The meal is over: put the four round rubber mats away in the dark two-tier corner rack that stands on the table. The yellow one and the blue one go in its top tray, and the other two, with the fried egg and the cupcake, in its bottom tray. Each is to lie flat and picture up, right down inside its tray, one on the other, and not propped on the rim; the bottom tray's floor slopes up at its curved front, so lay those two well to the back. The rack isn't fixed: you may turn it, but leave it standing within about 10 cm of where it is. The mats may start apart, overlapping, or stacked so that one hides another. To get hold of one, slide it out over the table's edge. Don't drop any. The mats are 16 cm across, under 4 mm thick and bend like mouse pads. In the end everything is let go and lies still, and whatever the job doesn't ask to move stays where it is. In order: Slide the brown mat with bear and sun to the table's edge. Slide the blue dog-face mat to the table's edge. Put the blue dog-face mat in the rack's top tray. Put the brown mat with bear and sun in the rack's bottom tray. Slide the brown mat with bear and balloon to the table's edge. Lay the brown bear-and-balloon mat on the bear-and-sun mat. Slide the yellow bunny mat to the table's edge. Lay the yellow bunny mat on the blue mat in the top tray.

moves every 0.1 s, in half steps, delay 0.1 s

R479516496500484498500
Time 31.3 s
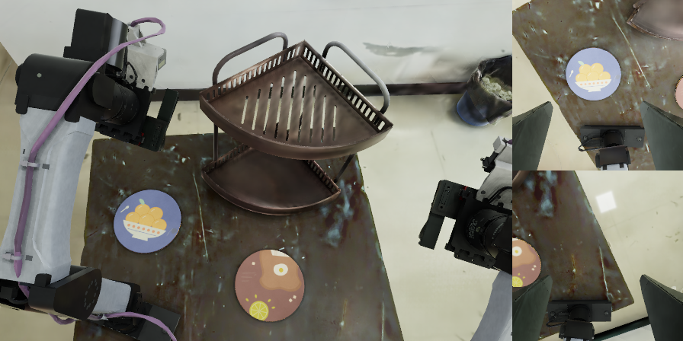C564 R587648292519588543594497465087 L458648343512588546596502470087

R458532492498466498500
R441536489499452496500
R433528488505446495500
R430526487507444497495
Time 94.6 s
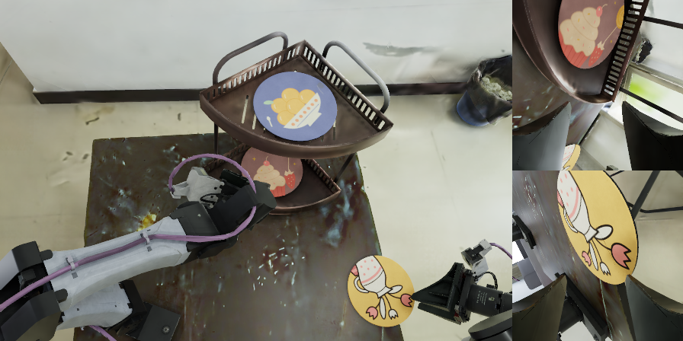C564 R600716276429561535554579472059 L507691329518568571533428561050

R514532510499512506500 L498470521510490498500
R512528512501510504500 L498470521510490498500
R510522510501510504500 L499474516508492499500
R508518509501510506500 L498486511506496501500
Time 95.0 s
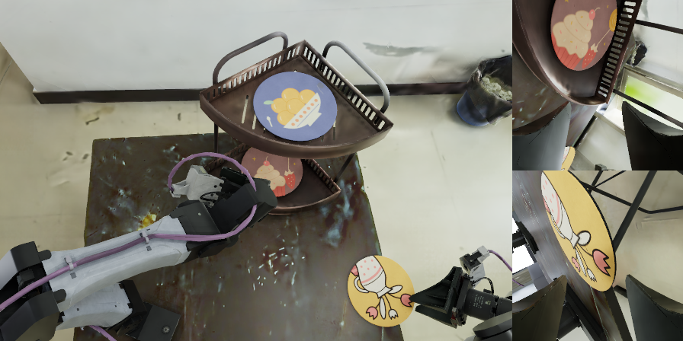C564 R601721276429560537552580469059 L507688330516566573530426560050

R505516507501510506500 L499494506
R505518507501508506500
R505518505501508506500
R505518505501508506500
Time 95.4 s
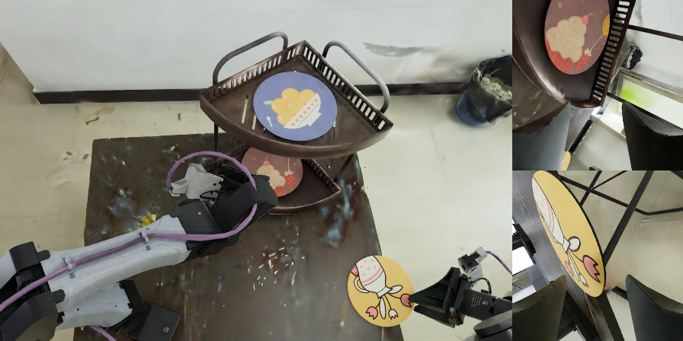C564 R602724276429560537552580469059 L506687331515564575529425559050

R505512505501508506500
R505504505501508506500
R505502505501508504500
R505502505501508504500
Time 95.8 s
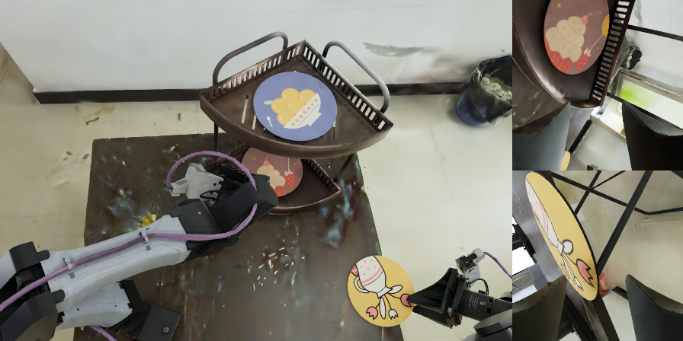C564 R601726276429560537551580468059 L506687331515564575529425559050

R505502505501508504500
R503500506501508506500
R505500505501508504500
R505500505
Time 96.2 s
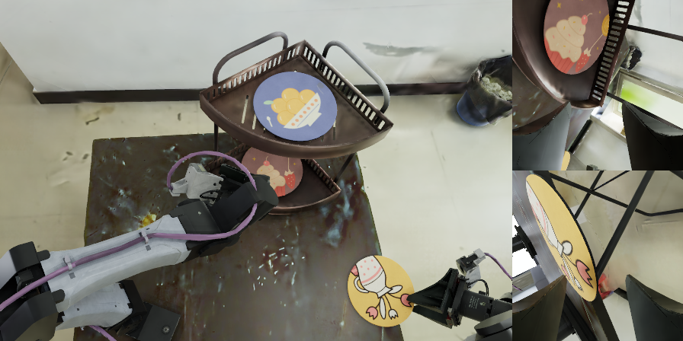C564 R602726276429559538550581468059 L507687331515564575529425559050

R505498503
R505498503
R504500501
hold
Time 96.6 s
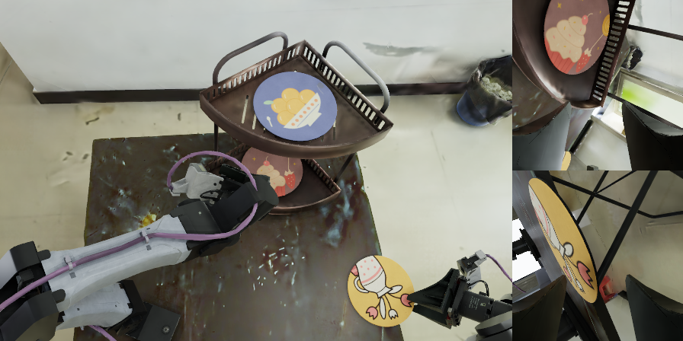C564 R602726277429558540548581466059 L507687331515564575530425559050

R485500509
R466500516
R464496513500498502495
R467484508500498502495
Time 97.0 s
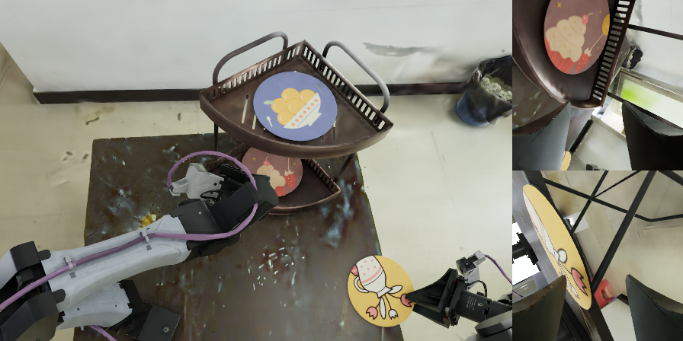C564 R601728278430558541548581466058 L507687331515564575530425559050

R483480507502498498493
R487480505501498496495
R491476506501498496481
R491472506501498496484
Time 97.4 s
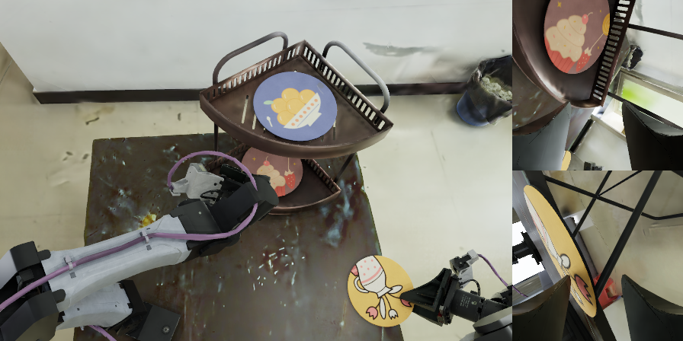C564 R599728278429557541546582465042 L507687331515564575530425559050

R491466504503498495475
R490462502503496495483
R490456502501496496474
R488454500502496498482
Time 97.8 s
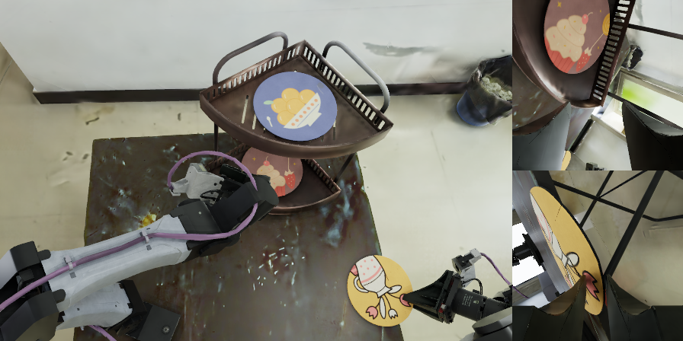C564 R599726279429557542546582465014 L507687331515564575530425559050

R490458500501496496493
R493468495501492494500
R486430499507502503500
R480392500514510510500
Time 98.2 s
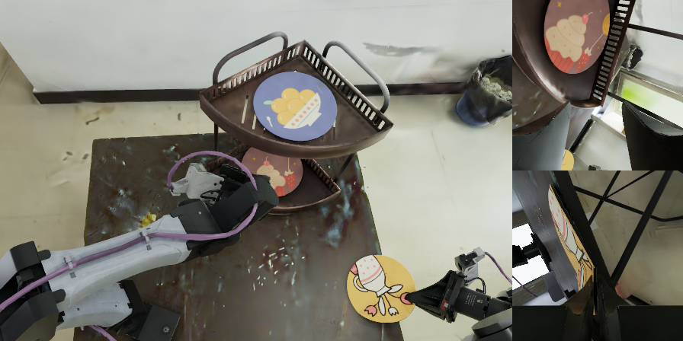C564 R598721279428555543543583464003 L507687331515564575530425559050

R471364509519520505498
R463358517520530498498
R449354522516534499498
R440352526513538504498
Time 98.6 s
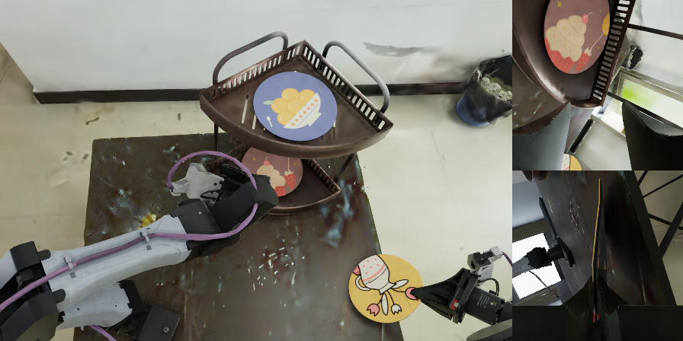C564 R593700281433550555537587467003 L507687331515564575530425559050

R435352524510540508498
R433354525508540511498
R433356525508542513499
R431358525509542515498
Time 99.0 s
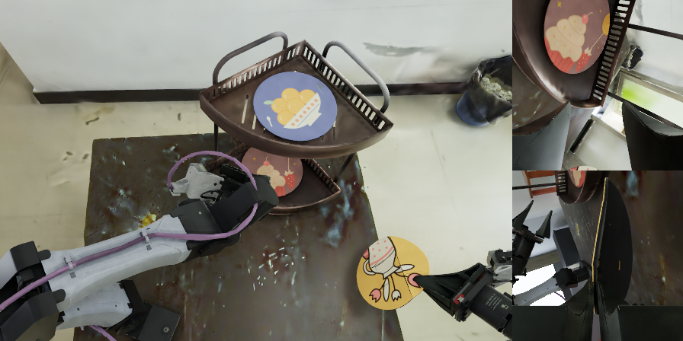C564 R587680284446548569532588465003 L507687331515564575530425559050

R428358526507540517498
R425358524506540521498
R441402513503528526498
R456450504498518531498
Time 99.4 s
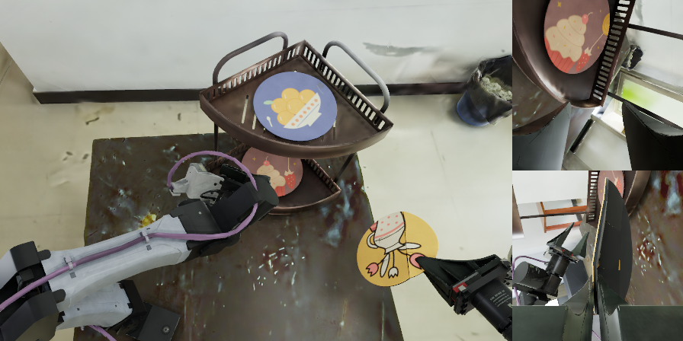C564 R579658288463544582529589466003 L507687331515564575530425559050

R476488502495508525498
R482500501497502515498
R482500499500498508498
R484502499
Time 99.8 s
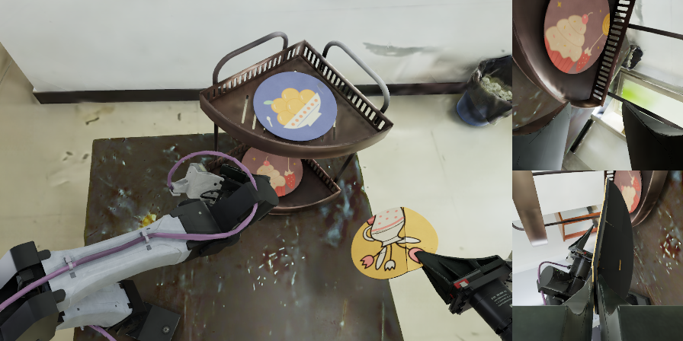C564 R577654289464541583517591462003 L507687331515564575530425559050

R486500499
R489500498
R491498498
R496498499
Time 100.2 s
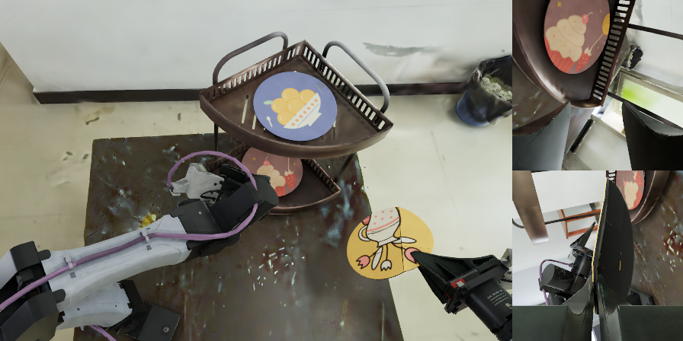C564 R575654289462540583515591463003 L507687331515564575530425559050

hold
hold
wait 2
R479458506509508496498
R459416512519516494498
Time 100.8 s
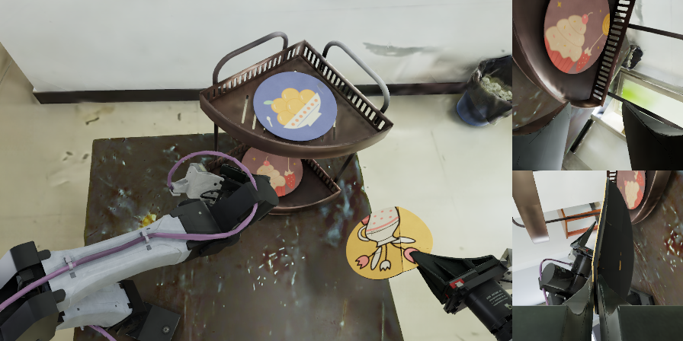C564 R575654290463540584518592464003 L507687331515564575530425559050

R439378513524522499498
R433368513523524514498
R438376516519526527498
R447386520514530532498
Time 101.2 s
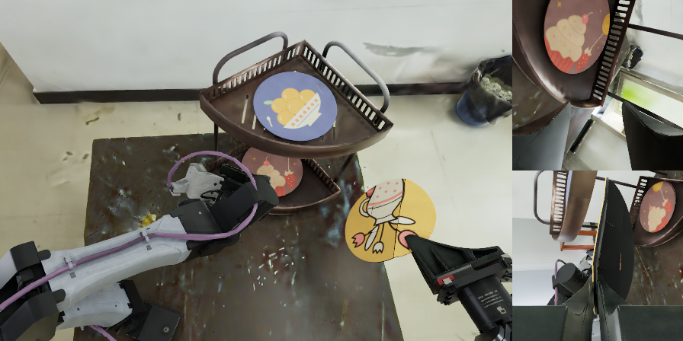C564 R565634291473526593532593483003 L507687331515564575530425559050

R457390522512536532498
R471388528515540528498
R478386537516544519498
R484384544519548513498
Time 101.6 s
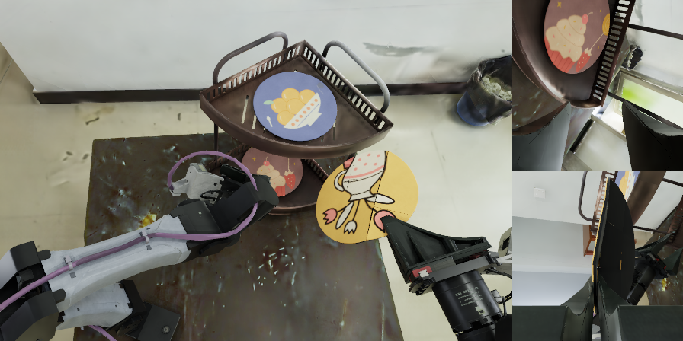C564 R549616293474513596524597493003 L507687331515564575530425559050

R493410558513552514498
R505432570509556515498
R527458570503556514498
R533478577496554513498
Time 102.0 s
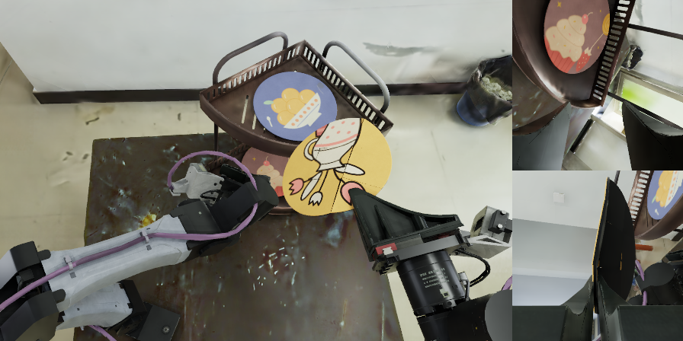C564 R537605298478508597519598497003 L507687331515564575530425559050

R521482578496548513498
R505482579497542515498
R501490579495538517498
R501494579495536517498
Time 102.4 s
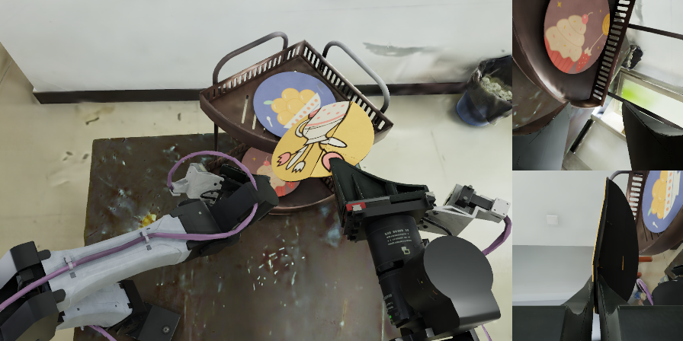C564 R532608310489515598513598487003 L507687331515564575530425559050

R498494578497534517498
R510502573503530514498
R522506571508528509498
R527512556505524505498
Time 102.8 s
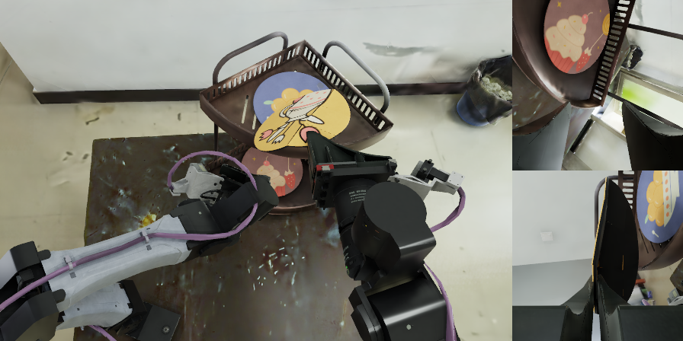C564 R527612322495519598506598482003 L507687331515564575530425559050

R526544562498522500498
R526558570498520498498
R528552562498520498498
R530560562493520497498
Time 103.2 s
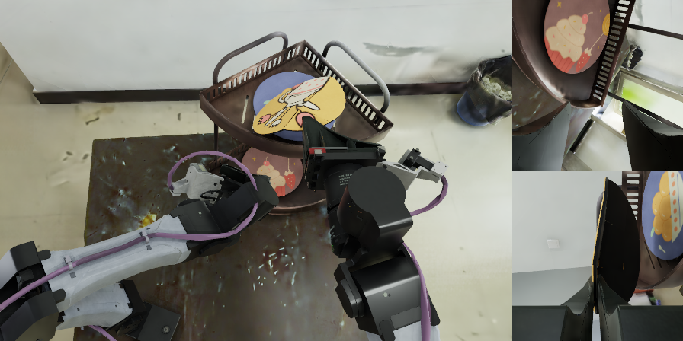C564 R527617330498517599503598483003 L507687331515564575530425559050

R530558563495520497498
R534560542481520497498
R536566516465518498498
R535544512459518500498
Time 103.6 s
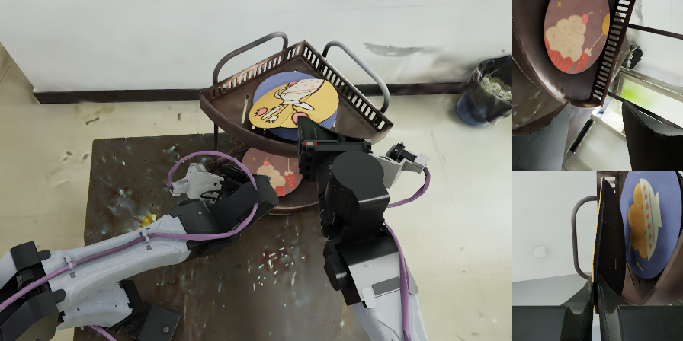C564 R528629336501527596505596473003 L507687331515564575530425559050

R531502527468516504498
R529488545471514506498
R526498554466512504498
R521504559464512505498
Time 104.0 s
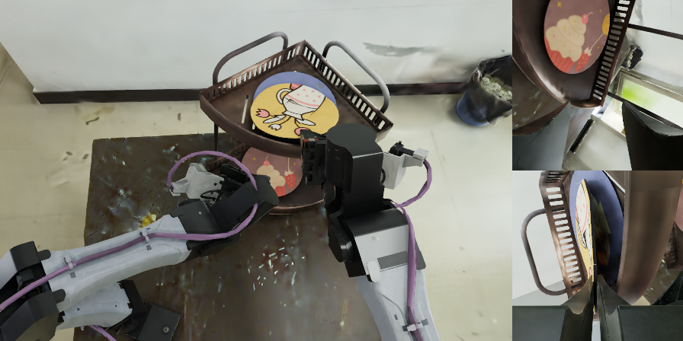C564 R530637337505553585505585447003 L507687331515564575530425559050

R519506559464510505498
R519498547482510503498
R519494537498510500498
R520492519502510498516
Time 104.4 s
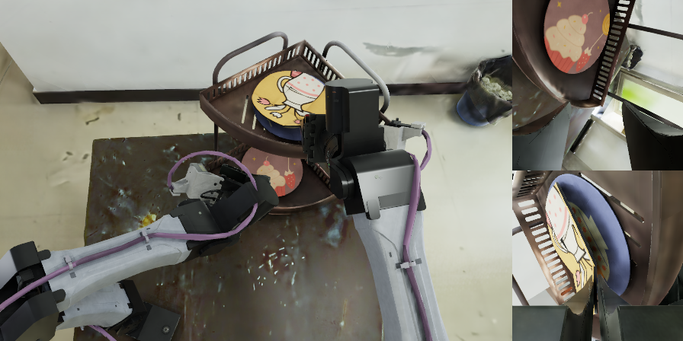C564 R530640343504569572502572431003 L507687331515564575530425559050

R521488516502510498516
R519478503501506496516
R517466491503506493505
R514448477504502491507
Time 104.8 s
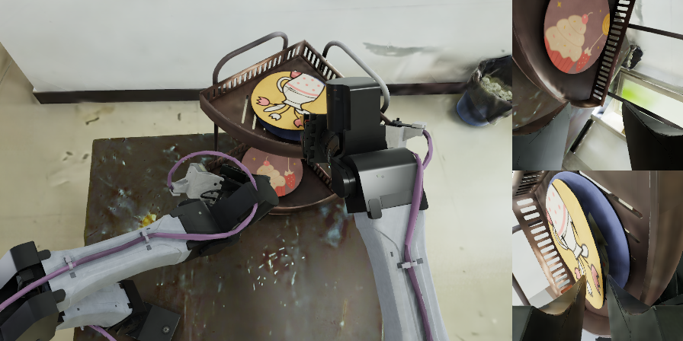C564 R530639341503570571502571430021 L507687331515564575530425559050

R513436471508500488505
R512412455509492482507
R509396439507484474500
R510414466512488477500
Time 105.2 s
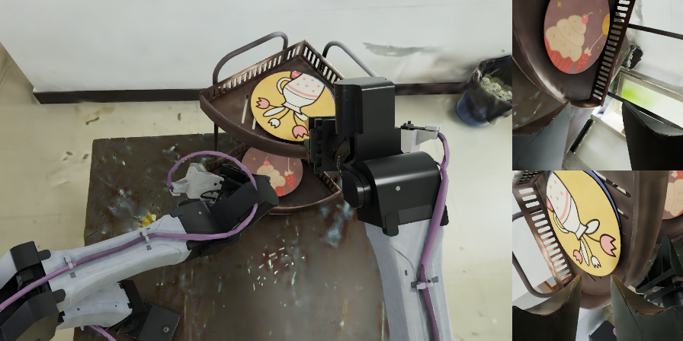C564 R531627330502572570509569428030 L507687331515564575530425559050

R511460502511494482500
R514504520501502486500
R514510520498504488500
R515506517500506490500
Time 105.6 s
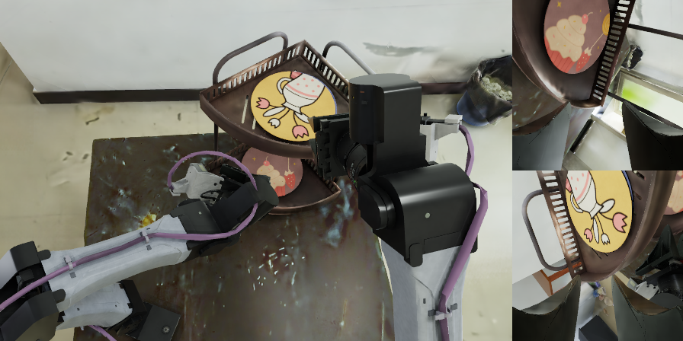C564 R530622328501569572514572432030 L507687331515564575530425559050

R515500515502506489500
R515498513502506491500
R512498510503504493500
R509500504
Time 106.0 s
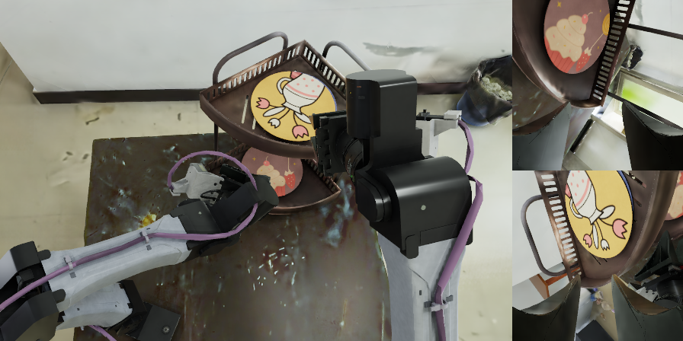C564 R531622330504569573516571432030 L507687331515564575530425559050

R507500503
R502500502
hold
hold
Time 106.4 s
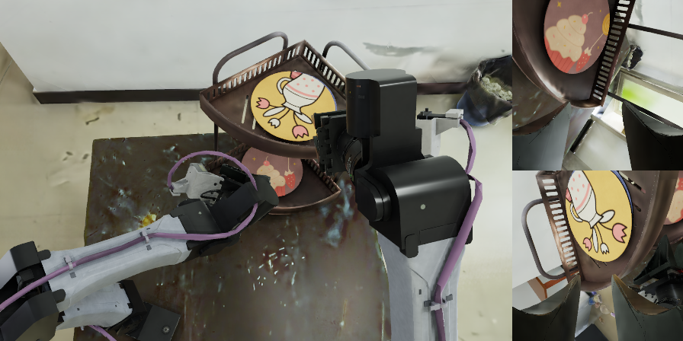C564 R532622330506568573516571432030 L507687331515564575530425559050

hold
hold
hold
hold
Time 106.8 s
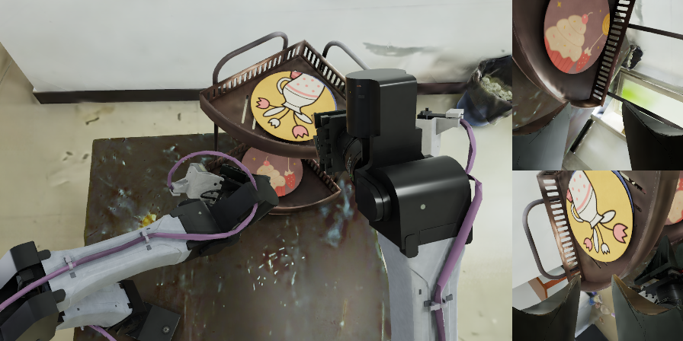C564 R532622330506568573516571432030 L507687331515564575530425559050

hold
hold
hold
hold
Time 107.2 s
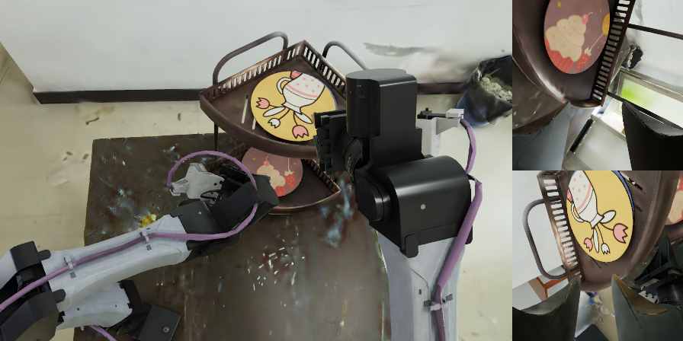C564 R532622330506568573516571432030 L507687331515564575530425559050

hold
hold
hold
hold
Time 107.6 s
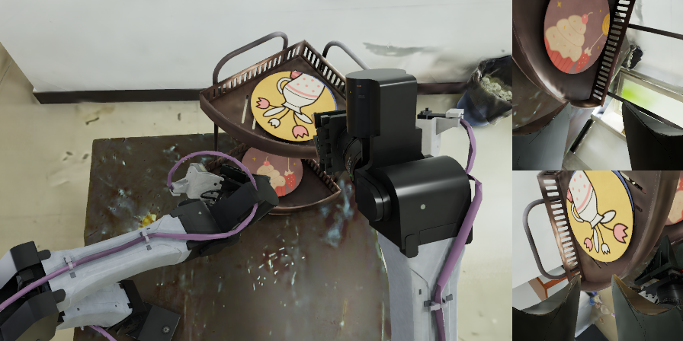C564 R532622330506568573516572432030 L507687331515564575530425559050

done
